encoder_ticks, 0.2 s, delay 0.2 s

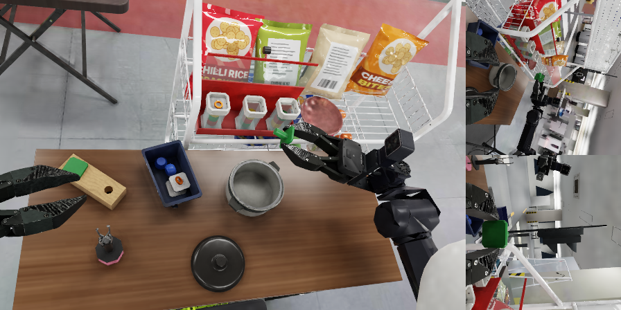R joints -2 -20 1 -92 -26 0 68, 455 -100 206, 36 93 10, 93 -35 -6, 40. L joints -12 106 -56 -110 86 -29 -59, 337 279 280, 28 -94 -21, -91 -33 26, 35. Camera 157 204 747, 42 -29 -86, -15 -96 25
2027,1819,2062,1000,1757,2050,2816,40,1917,3249,1414,801,3032,1717,1382,35

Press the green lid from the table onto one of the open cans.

1974,1863,2117,1064,1656,1987,2858,20,1937,3257,1539,718,3098,1854,1457,36
